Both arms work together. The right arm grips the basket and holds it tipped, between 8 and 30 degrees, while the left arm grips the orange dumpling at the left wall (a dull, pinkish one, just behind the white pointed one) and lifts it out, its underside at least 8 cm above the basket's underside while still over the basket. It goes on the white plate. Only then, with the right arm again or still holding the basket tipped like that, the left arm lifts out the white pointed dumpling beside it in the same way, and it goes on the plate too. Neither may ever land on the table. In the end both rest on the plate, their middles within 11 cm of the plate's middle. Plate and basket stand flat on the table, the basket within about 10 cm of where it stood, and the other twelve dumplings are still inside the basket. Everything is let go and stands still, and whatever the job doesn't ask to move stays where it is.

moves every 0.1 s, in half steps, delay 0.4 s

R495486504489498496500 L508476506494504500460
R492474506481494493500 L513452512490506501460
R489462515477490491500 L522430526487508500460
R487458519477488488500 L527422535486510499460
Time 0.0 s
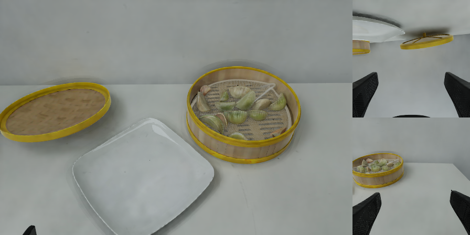C545 R578593298501522598600498499100 L438595296509534594401495511100

R484460521477488488500 L531424539483512499474
R485462526477486488500 L535432547483512499491
R485464531477484488500 L538440554483512499500
R485466534478484487500 L539444558483512499500
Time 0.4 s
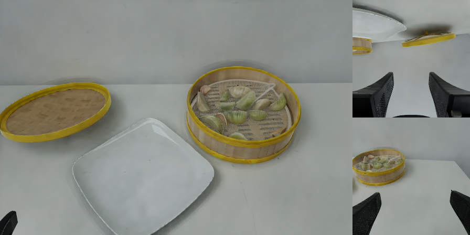C545 R577588300498532595600495503100 L440586300511540591401495514036

R491478523485486492500 L528462539489506499500
R489480528485486495500 L529470543490506501500
R487478534485482495500 L533474554487506500500
R482472544482480494500 L540468568484508500500
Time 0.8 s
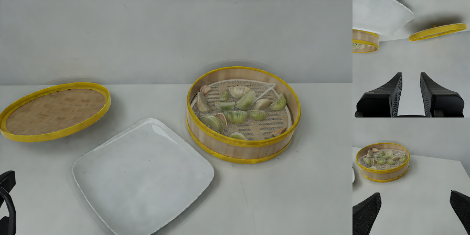C545 R574581304494544589599490512100 L446575308517548586402497521027

R486478533489484496500 L530476548489506499500
R489482536489486496500 L534484550490506501500
R484484543486482496500 L541488557489508499500
R483480554485480495500 L550486571487508500500
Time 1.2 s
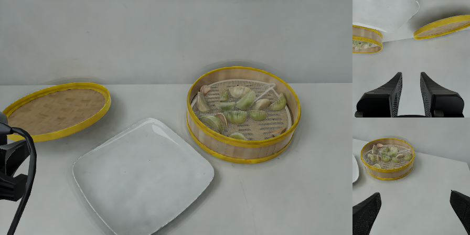C545 R572577309488552585597488521100 L450570316519554582403497525027

R488486539489486496500 L534490550490506501500
R487490540489484496500 L539496548490506501500
R483492548487480498500 L542504556490508501500
R481490561486476499500 L553502568488508502500
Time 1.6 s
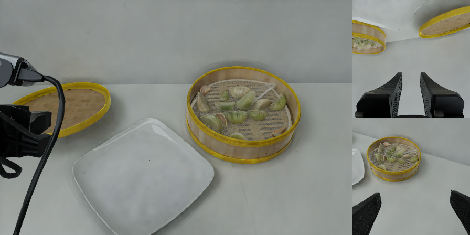C545 R570574316482558579595488530100 L456568326522559578404499528027

R485492541490482498500 L539504548492506499500
R488496544492482499500 L542508546492506499500
R487502553490480501500 L547514552490508501500
R485498565490476501500 L557518564488508502500
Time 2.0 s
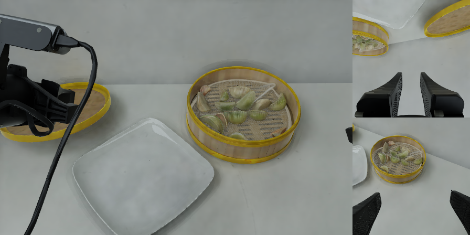C545 R568572324475564573591489540100 L462569335523565573405499531027

R488500544493482501500 L543514545491506502500
R489506546493482501500 L544518542493506501500
R487508553494480502500 L547524546490506501500
R486510567494476502500 L557532557490506501500
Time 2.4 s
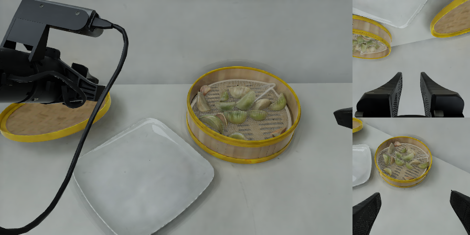C545 R566573333468568566586492550100 L468571344525569568406500534027

R491508545494482502500 L542524537493506501500
R491512545495480504500 L544528536493504501500
R489516552495478504500 L549532539491506502500
R486520564495474504500 L560542549490506501500
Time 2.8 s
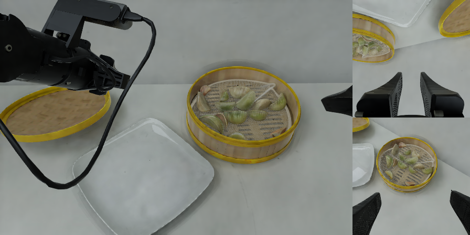C545 R564574342461570560580494559100 L475575352526572564407500538027

R491516545497482503500 L543532532493504501500
R491518542498480504500 L542536530493504501500
R491524547500478506500 L547540533493504501500
R488530560499474508500 L555550540491506502500
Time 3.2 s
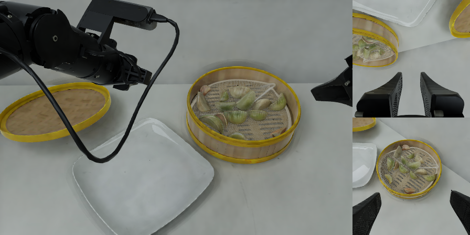C545 R562577351453571553573497568100 L482581359527575560408500540027

R493522541498480507500 L541538526493504501500
R493524535501482507500 L539538522493504501500
R493524535502482509500 L541536520493504501500
R493524538502482509500 L544538520493504501500
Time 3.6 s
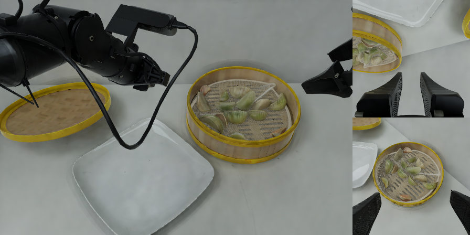C545 R561581359446570547565499576100 L489588365527578556410501543027

R493524532501484507500 L538538517493504501500
R495518522502486506500 L532530512
R497514518502488506500 L526522509
R497510515501490504500 L525516508497502500500
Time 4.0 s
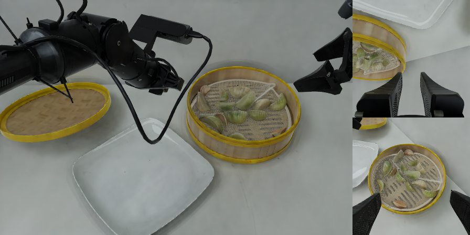C545 R560586366439568542558501581100 L494595369527581552411501545027

R498508513501492504500 L522512507
R498508510501492504500 L521510506
R498508507501492504500 L520512504497500500500
R498508507501492504500 L520512504
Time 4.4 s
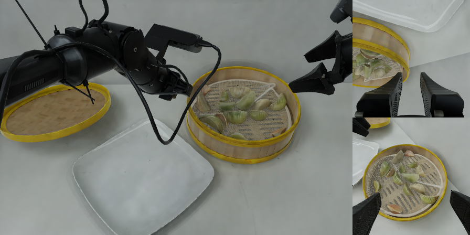C545 R559590370436566539553502585100 L497600370527582550411501546027

R499506508501492504500 L517512504
R500502506501494504500 L513508502
L511502501
L511498501
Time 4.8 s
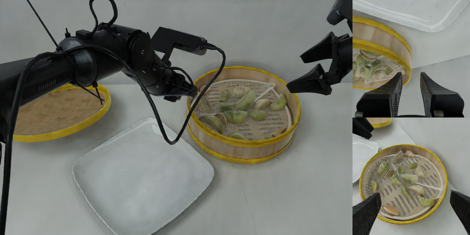C545 R559591371434565537551502586100 L499603372527583549411502546027

L511496501
L508496501
L508496501
L508498501
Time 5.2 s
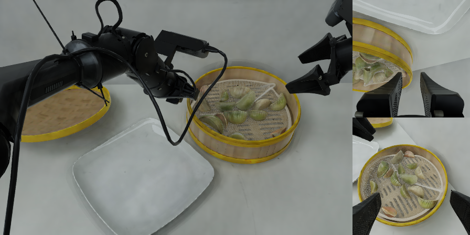C545 R559592372433564536549502587100 L500604372527583548411502546027

L506500500
hold
hold
hold
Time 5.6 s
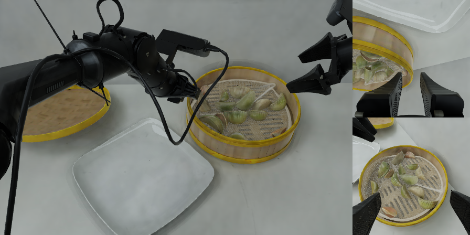C545 R559592372432563536548503587100 L501604372527583549411502546027

hold
R505510515499514498460
R508522528497530497460
R511532541495542497460
R512534548495548497460
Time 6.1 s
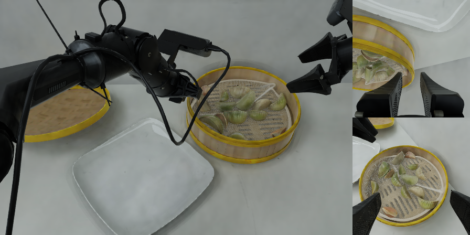C545 R559592372431563536548503588100 L501604372527583549411502546027

R509528548497548497469
R511528546497550497486
R512530545496550495500
R512530545496550495500
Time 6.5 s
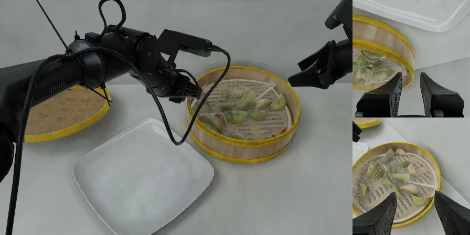C545 R561596377440565546563504577037 L501604372527583549411502546027

R511538543496546495500
R510546539496540495500
R508540525496528495500
R503538516497518497500
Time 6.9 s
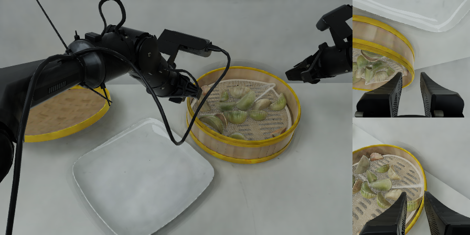C545 R563601385455567559582504558023 L501604372527583549411502546027

R501534510500510497500
R499534508500506497500
R497528505
R495524504
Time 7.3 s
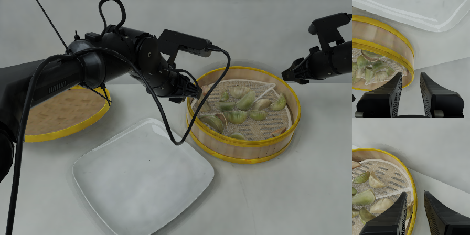C545 R564607390467570564591504542023 L501604372527583549411502546027

R495520504
R494520502
R494522502
R494522502
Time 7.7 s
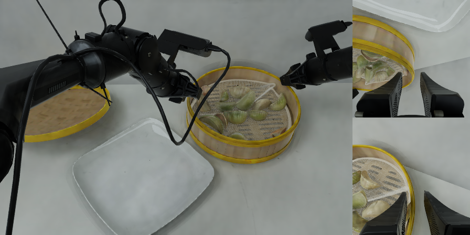C545 R564611391469570564592504540023 L501604372527583549411502546027

R496520501
R496514498
R496510498
R496506498
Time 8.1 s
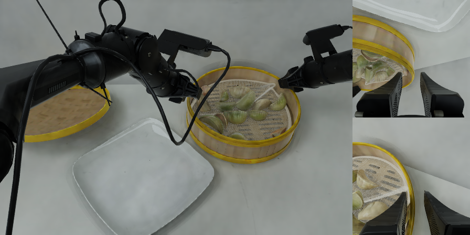C545 R564614392469570564592504540023 L501604372527583549411502546027

R496504498
R496506498
R496504498
R497504500
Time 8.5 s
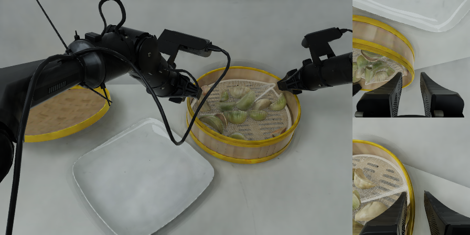C545 R564615392469570564592504540023 L501604372527583549411502546027

hold
hold
hold
hold
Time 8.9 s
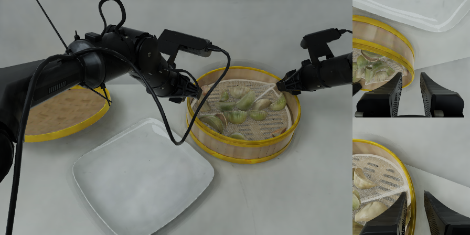C545 R563616392469570565592504540023 L501604372527583549411502546027

R499502496
R496502495
R496502495500500500477
R497496500502500499477
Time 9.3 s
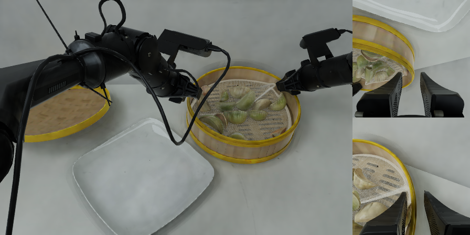C545 R563616392470570565592503540023 L501604372527583549411502546027

R498494501503500500491
R501492502503502500493
R501494502503500500493
R501494502503500500492
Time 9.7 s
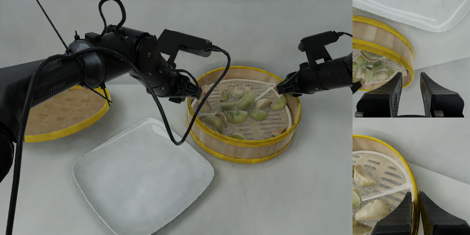C545 R563617391470571564592503540009 L501604372527583549411502546027

R498492501
R497488500502502499492
R492482497502502496492
R488476495503500492492
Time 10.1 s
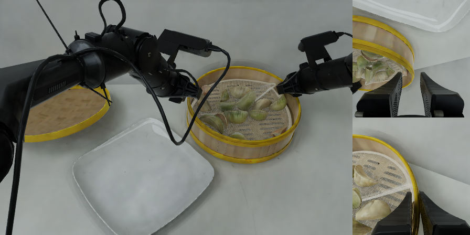C545 R563617391470570564592503540009 L501604372527583549411502546027

R479466494505500490492
R474458494508498488492
R469450492510498487492
R467442492511496485492
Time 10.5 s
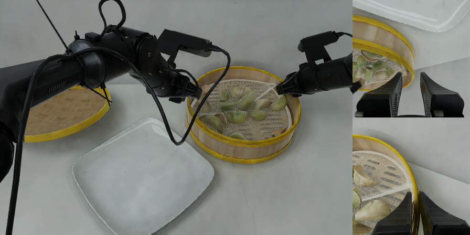C545 R563617391472571565592501539009 L501604372527583549411502546027

R468438493511498482492
R471434493511498482492
R475434495513498484493
R478434495513498484493
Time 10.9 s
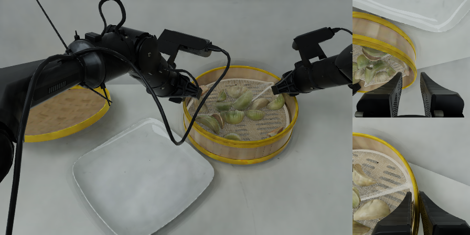C545 R559613389477571566592493539009 L501604372527583549411502546027

R480436498514500485493
R482436500514500485493
R484442500512500490493
R484448500511500491493
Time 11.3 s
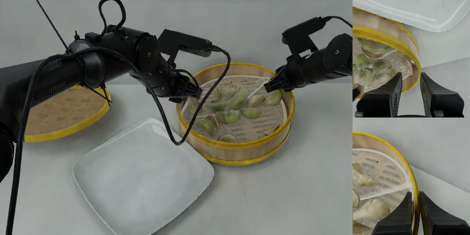C545 R556608387483572568590483540009 L501604372527583549411502546027

R488454502510500494493
R490458503509500495493
R491464505509500498493
R494466505509500498493
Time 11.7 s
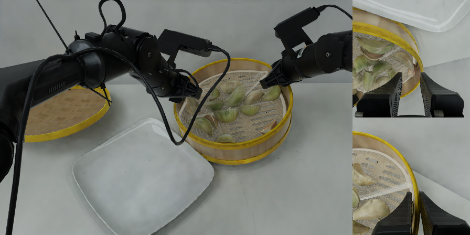C545 R554603386489570570588475540009 L501604372527583549411502546027

R494468505508500501493
R494468505508500501493
R494468505508498501493
R495470507507500502493
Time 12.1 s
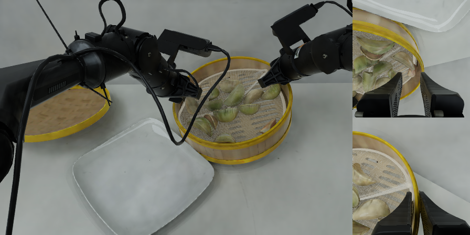C545 R553602386491570571588472539009 L501604372527583549411502546027

R497474505506500500493
R500478506
R500480506
R501484507
